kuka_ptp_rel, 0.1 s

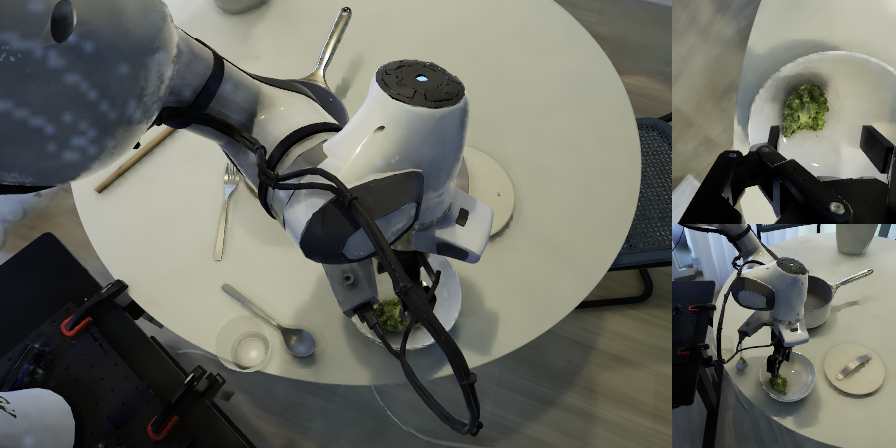R joints -19 17 -7 -129 -13 145 13, 470 -261 93, -9 -14 -99, 49 86 -17, 68. Camera 273 -321 671, 35 30 -89, 65 -76 0

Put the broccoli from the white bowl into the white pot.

GRIP(68.1)
